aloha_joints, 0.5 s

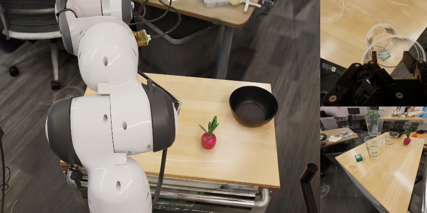R joints 1 2 12 -105 0 108 -15, 558 136 235, 0 0 -100, -47 88 0, 51. Camera -281 -107 1033, 65 8 -75, 12 -99 0
[0.026, 0.039, 0.213, -1.834, -0.005, 1.884, -0.260, 0.58]

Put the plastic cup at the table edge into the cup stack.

[0.029, 0.089, 0.216, -1.952, -0.018, 2.048, -0.246, 0.58]
